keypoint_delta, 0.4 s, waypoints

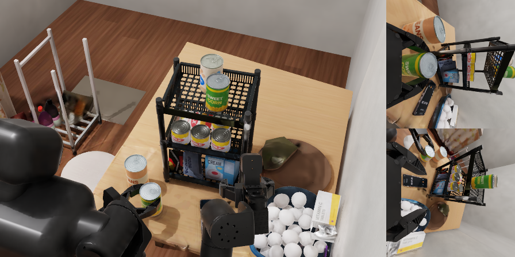R 142 1029 760, -4 57 82, 100 -1 6, 94. L -136 1242 863, 71 18 68, 69 0 -72, 70. Camera 1337, 0 73 68, 100 0 0

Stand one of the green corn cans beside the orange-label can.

L500513499491500508512500488
